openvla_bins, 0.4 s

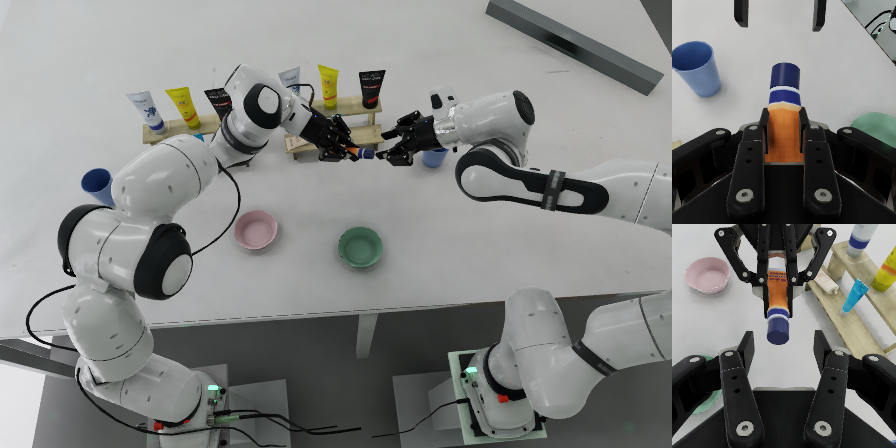R 114 -188 1081, -71 9 70, 28 -88 40, 56. L 47 -178 1131, 79 43 44, -23 87 -43, 25. Camera 1143, -2 -45 -89

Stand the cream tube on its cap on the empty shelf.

132 126 121 128 128 128 163 128 128 128 128 128 128 0
